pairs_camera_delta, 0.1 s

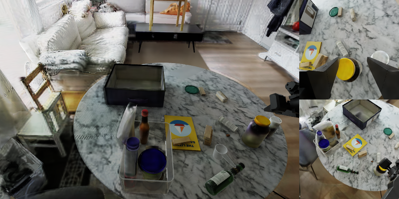R 488 46 681, -33 26 91, 94 19 29, 57. Camera 608, 4 -78 -62

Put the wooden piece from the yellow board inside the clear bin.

position x=-68 y=-9 z=-14 rotation rx=-13.3 ry=+0.1 rz=+15.1 grip=-1
